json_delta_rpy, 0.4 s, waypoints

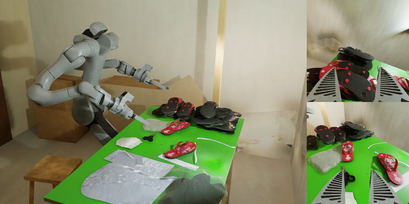R 358 -151 145, 56 57 -60, 75 -66 6, 74. L 355 264 222, 93 1 -36, 13 -94 31, 119. Camera 965 -1667 859, -32 88 -34, 94 34 0

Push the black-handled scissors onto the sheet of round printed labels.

{"right": {"position": {"x": 8.1, "y": 72.2, "z": -76.7}, "rotation": {"roll": -5.7, "pitch": 9.5, "yaw": 27.3}, "grip": 0.63}}
